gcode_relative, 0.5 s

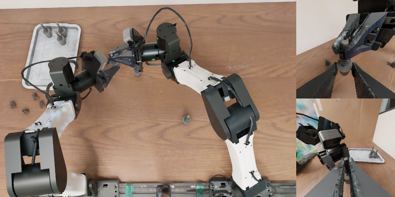R 407 153 204, -9 100 -3, 99 9 -7, 15. L 402 162 157, 62 -72 -30, -76 -65 -1, 26. Camera 24 24 895, 33 3 -94, -1 -100 -3

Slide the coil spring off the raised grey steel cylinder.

T1 G91 G1 X0.4 Y-0.1 Z7.0 A-0.1 B0.1 C0.1 S8.9
T2 G91 G1 X0.3 Y-0.1 Z0.5 A0.0 B0.0 C0.0 S15.7
